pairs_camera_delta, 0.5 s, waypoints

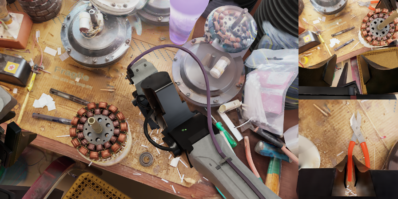R 3 20 759, -37 -30 88, 82 -55 15, 10. L -252 50 583, 51 -38 77, 75 64 -18, 60. Camera 748, 0 -30 -95

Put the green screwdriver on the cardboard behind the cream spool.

R: position x=-9 y=-1 z=+6 rotation rx=+0.1 ry=-3.0 rz=-2.2 grip=+16 | L: position x=+0 y=+0 z=+0 rotation rx=+0.0 ry=+0.1 rz=+0.0 grip=+1
